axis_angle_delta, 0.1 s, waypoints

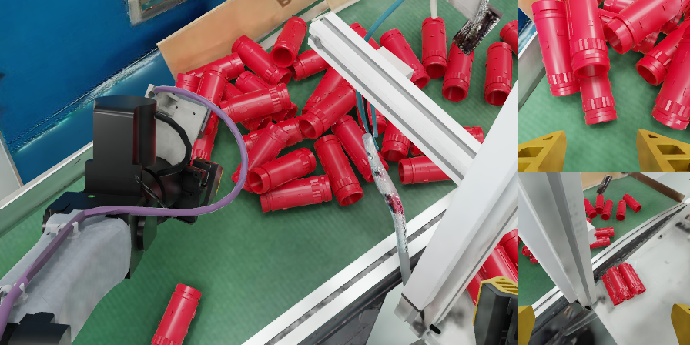R 267 -212 312, 84 -1 -54, -2 -100 -1, 93. L 505 113 84, 70 -21 -68, -32 -95 -3, 46. Camera 76 4 777, 52 3 -85, 5 -100 0

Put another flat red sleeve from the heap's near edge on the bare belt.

right position: 0.0 0.0 0.0
left position: 0.4 0.1 -1.2; rotation: -0.12 0.56 0.82 2.2; gripper: 4.7
